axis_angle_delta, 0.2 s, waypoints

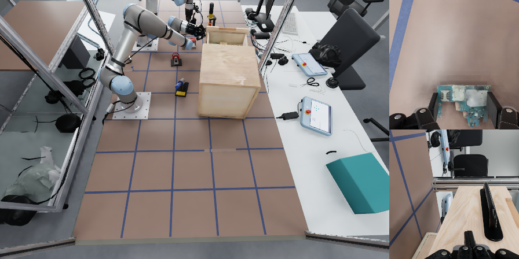R 566 140 220, 92 -34 -17, 16 -6 99, 0. L 421 635 15, 0 0 -100, 34 -94 0, 59. Camera 424 -1124 996, 2 48 -88, 100 -2 2

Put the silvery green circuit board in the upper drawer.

right position: 0.0 0.0 0.0; gripper: 0.0
left position: 0.0 0.0 2.2; rotation: 0.66 -0.55 0.52 0.2; gripper: 2.0
